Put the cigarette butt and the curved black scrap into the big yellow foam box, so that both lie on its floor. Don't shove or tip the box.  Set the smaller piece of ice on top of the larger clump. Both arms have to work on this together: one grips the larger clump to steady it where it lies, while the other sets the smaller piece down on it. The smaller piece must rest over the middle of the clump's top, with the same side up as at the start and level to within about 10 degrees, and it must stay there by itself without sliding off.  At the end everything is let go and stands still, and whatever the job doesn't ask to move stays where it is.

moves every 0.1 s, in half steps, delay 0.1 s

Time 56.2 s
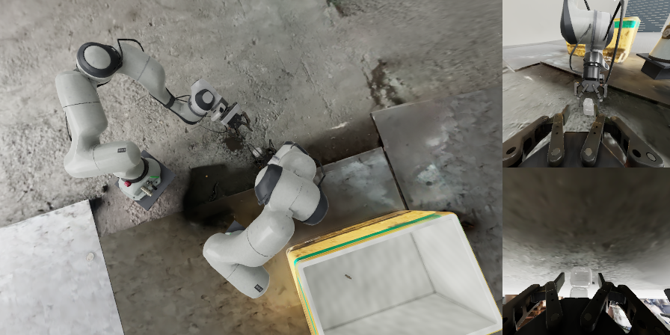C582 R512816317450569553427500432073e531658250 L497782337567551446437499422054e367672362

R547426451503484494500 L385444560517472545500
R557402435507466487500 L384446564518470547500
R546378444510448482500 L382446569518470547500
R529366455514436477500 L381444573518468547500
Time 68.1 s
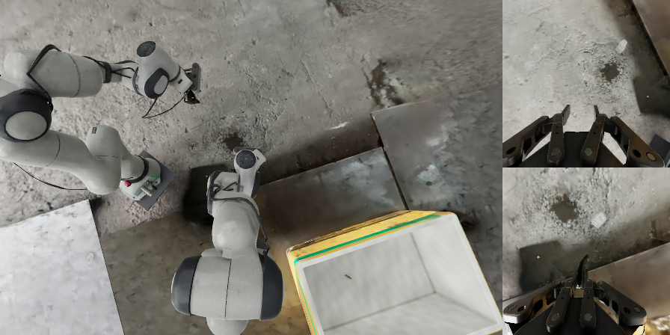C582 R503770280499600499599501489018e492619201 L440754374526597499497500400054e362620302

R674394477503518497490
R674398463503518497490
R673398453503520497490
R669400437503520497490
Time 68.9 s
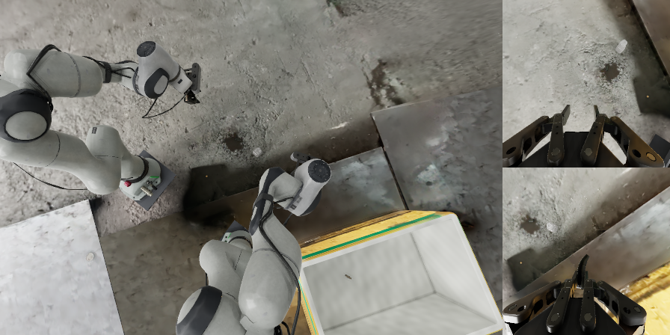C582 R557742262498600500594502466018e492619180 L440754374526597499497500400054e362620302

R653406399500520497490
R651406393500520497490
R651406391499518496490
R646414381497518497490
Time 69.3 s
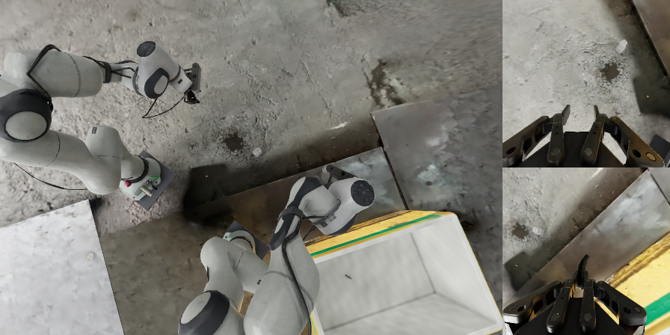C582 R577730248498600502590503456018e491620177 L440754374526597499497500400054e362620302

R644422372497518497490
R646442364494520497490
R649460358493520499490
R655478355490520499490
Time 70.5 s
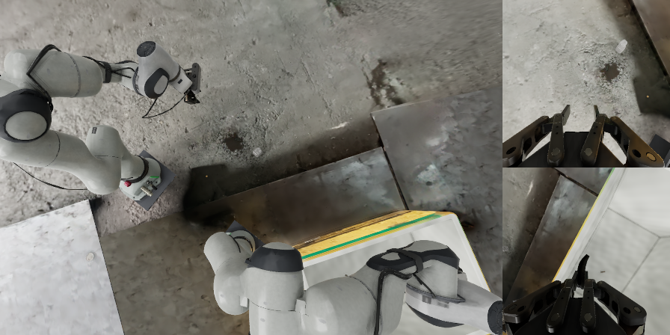C582 R637717186501600506570503429018e521626199 L440754374526597499497500400054e362620302

R659564362487520504490
R642602379490514504490
R626628395491510503490
R599656421491504503490
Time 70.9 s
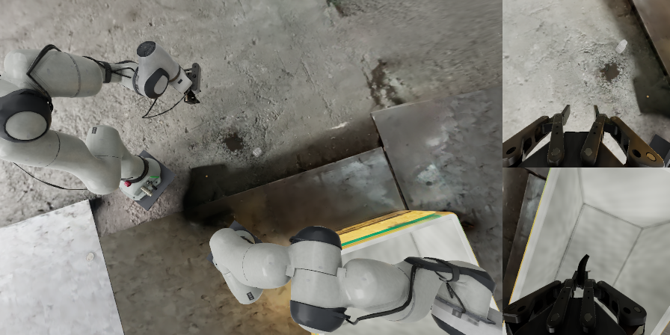C582 R656731167500600503563502422018e544640204 L440754374526597499497500400054e362620302

R580670441493500501490
R561678465493498499490
R545680480494498497490
R534682489496498496490
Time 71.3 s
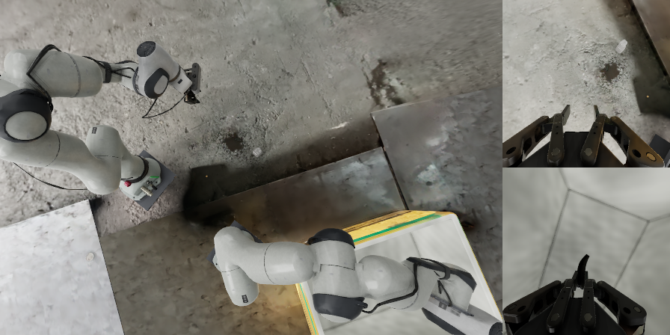C582 R663760160498600502562503421018e558656201 L440754374526597499497500400054e362620302

R528680492496498496490
R526672492496498496490
R526664489496498496490
R527632487497498494490
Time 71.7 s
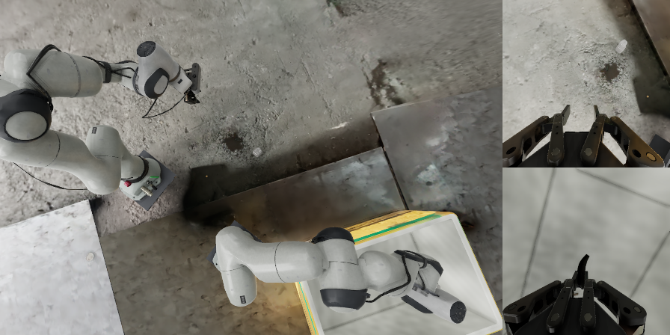C582 R663791160497600502562503421018e565671200 L440754374526597499497500400054e362620302

R530604487497498494490
R530568487497498494490
R530542490496498493490
R530518493496498493490
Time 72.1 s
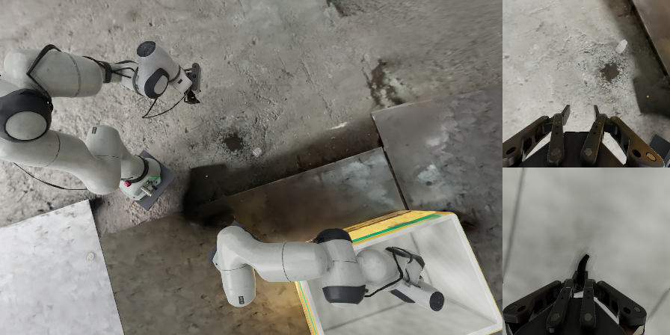C582 R663803160497600502562503421018e568678198 L440754374526597499497500400054e362620302

R527504493497498494490
R525496494497498494490
R524496493497498494490
R521498493
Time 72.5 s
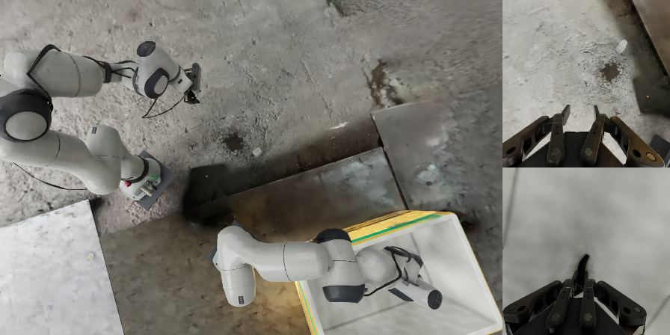C582 R664804160498600502562503422018e569680198 L440754374526597499497500400054e362620302

R518498493
R516500493
R511502494
R506502494
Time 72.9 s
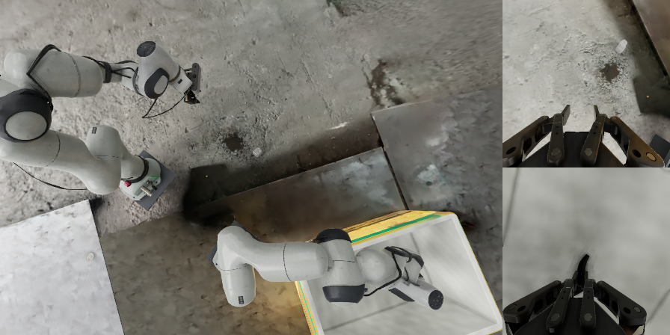C582 R666804160500600501562501422018e569681198 L440754374526597499497500400054e362620302

R503502494
R500500494
R499498496
hold
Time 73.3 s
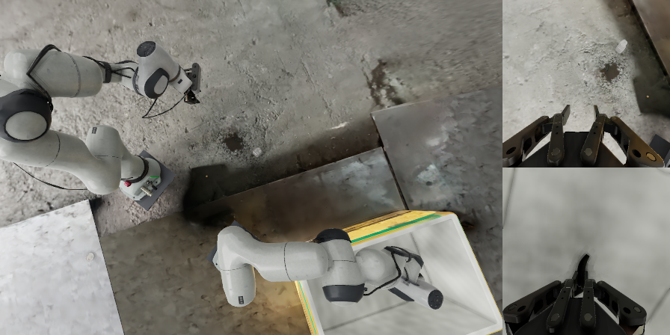C582 R667804159500600501563500422018e569681198 L440754374526597499497500400054e362620302

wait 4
R499498504
hold
hold
hold
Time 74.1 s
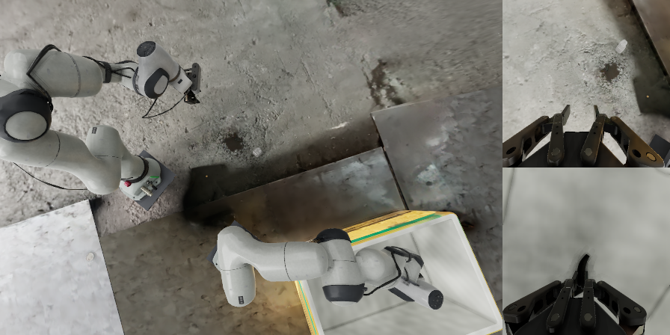C582 R667804159500600500563500422018e569681198 L440754374526597499497500400054e362620302

hold
R497498500501502501533
R496496499501502501533
R497480500501502501533
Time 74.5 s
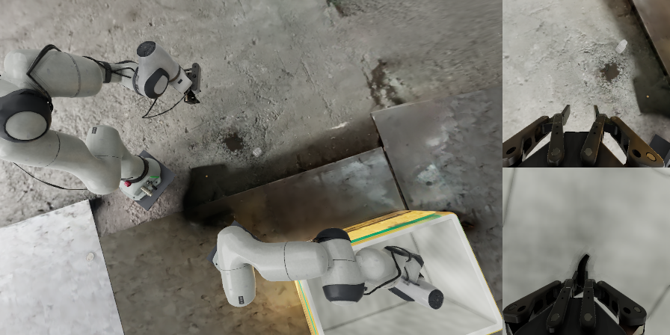C582 R667804159500600500563500422036e569681198 L440754374526597499497500400054e362620302

R496464501501500501521
R496424504501500501508
R494386506
R490342507
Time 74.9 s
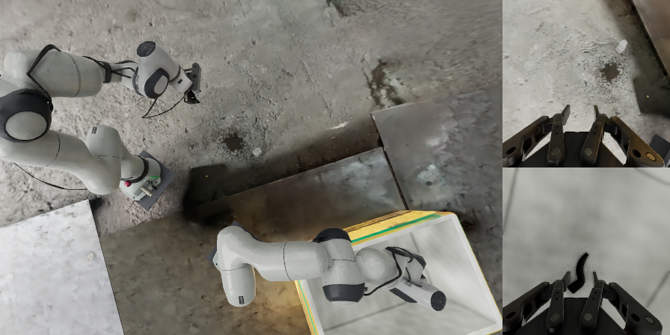C582 R669798158501600500563499422051e568678198 L440754374526597499497500400054e362620302

R483312508
R472300505
R466298505
R462304504500504506500
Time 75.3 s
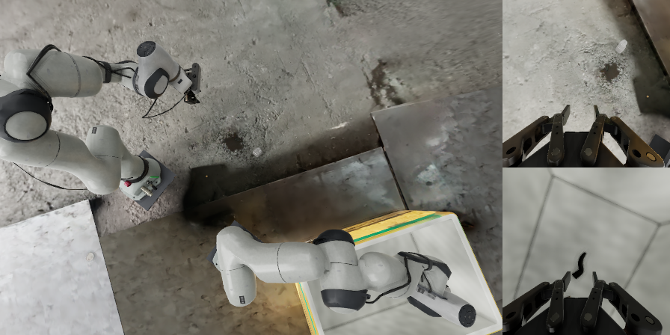C582 R671770159502600501564499423051e563666198 L440754374526597499497500400054e362620302

R463310503499504507500
R466328500497504506500
R472342500497504506500
R479378496496504504500
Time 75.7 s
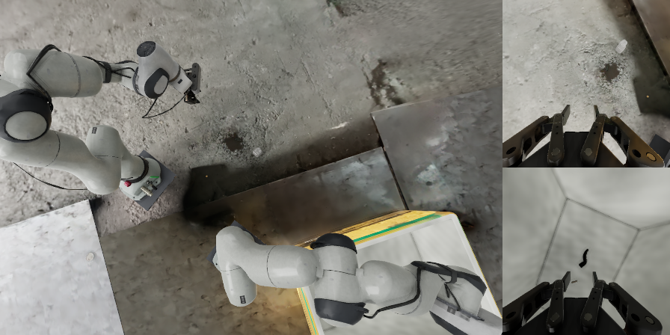C582 R669742160502600503564501423051e557654197 L440754374526597499497500400054e362620302

R484410493494504506500
R486452489491504506500
R487478487491504506500
R489492486491504506500
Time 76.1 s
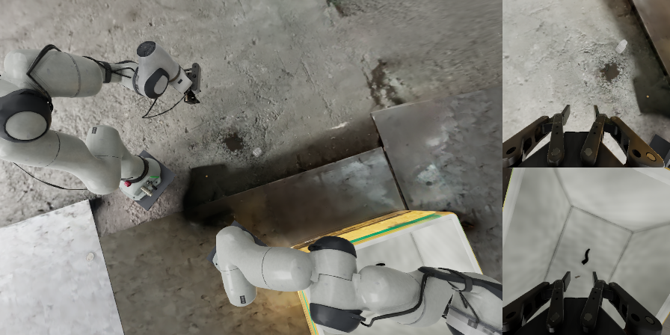C582 R668731161502600504564501423051e554650197 L440754374526597499497500400054e362620302

R489494486494504506500
R489494486494504506500
R490494487493504504500
R493494490494502503500
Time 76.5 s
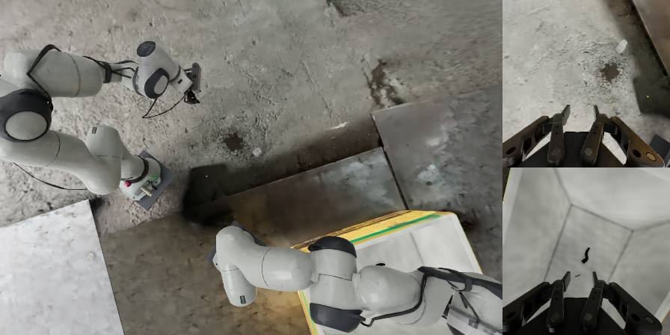C582 R667731160501600502563501422051e554650197 L440754374526597499497500400054e362620302

R496494496
R497496500
R499496501
R499496501
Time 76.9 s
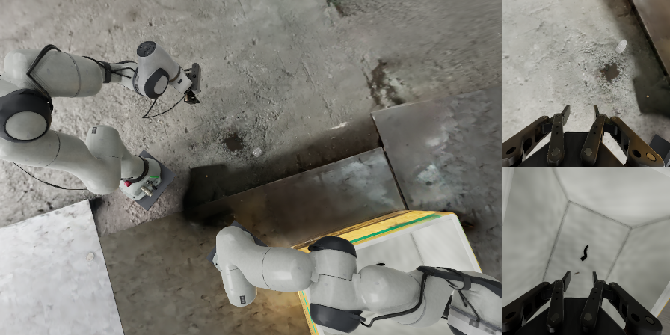C582 R667731159500600500563500422051e554650196 L440754374526597499497500400054e362620302

R497496503
hold
hold
hold
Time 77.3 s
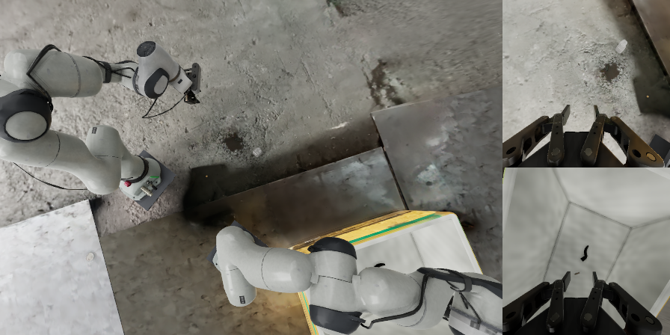C582 R667730159500600501563500422051e554650196 L440754374526597499497500400054e362620302

R497504500
R497504500
R497504500
R497504500
R497504500
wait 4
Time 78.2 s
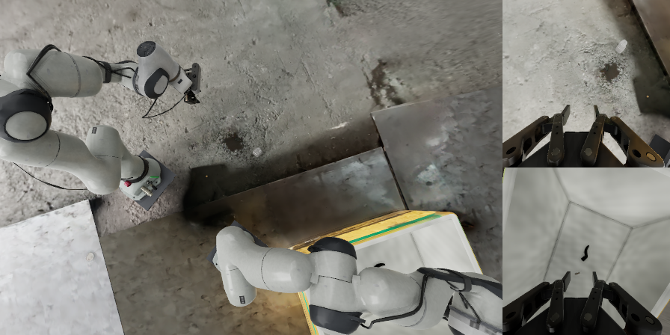C582 R666731159500600501563501422051e554650196 L440754374526597499497500400054e362620302

hold
hold
hold
hold
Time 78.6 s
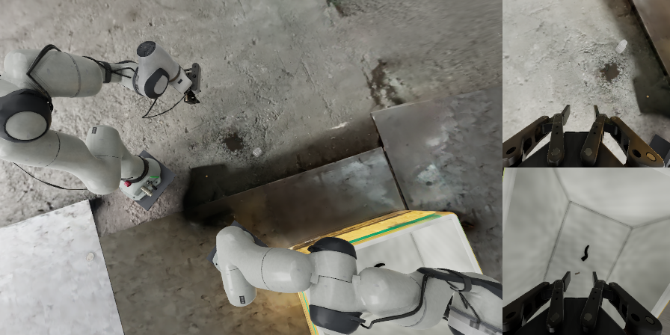C582 R666731159500600501563501422051e554650196 L440754374526597499497500400054e362620302

done
